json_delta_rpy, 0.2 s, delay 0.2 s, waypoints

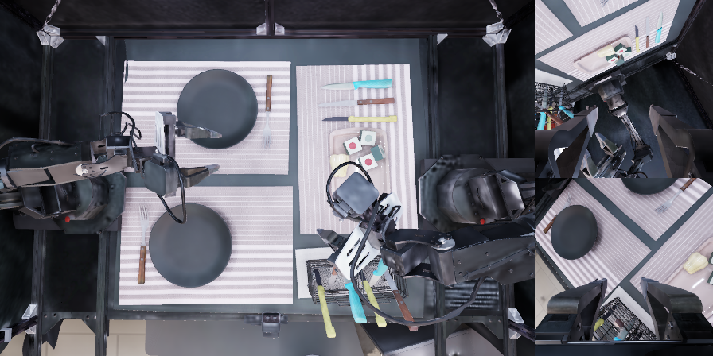R -50 -108 271, 15 50 -85, 69 -67 -27, 39. L 80 105 245, 11 -87 -49, 90 -12 41, 55. Camera -9 -6 863, 6 2 -100, 1 -100 -1

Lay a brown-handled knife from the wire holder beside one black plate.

{"right": {"position": {"x": -103.8, "y": -35.9, "z": 8.2}, "rotation": {"roll": -11.9, "pitch": 1.6, "yaw": -20.5}}, "left": {"position": {"x": -58.9, "y": 12.5, "z": 56.5}, "rotation": {"roll": 1.8, "pitch": -14.5, "yaw": -30.9}, "grip": 0.88}}
